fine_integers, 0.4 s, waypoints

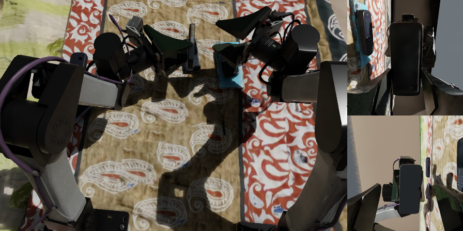R 473 -68 131, 60 80 -1, -2 -1 -100, 85. L 426 19 125, 58 -82 -5, 5 -2 100, 47. Camera 57 -2 646, 35 6 -94, 8 -100 -4
47260,-6815,13086,-15226,5133,-4893,8475,42607,1913,12520,15518,5171,4538,4670

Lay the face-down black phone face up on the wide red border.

47252,-6820,13076,-15233,5149,-4881,8498,43096,2039,13681,15133,5160,4923,229
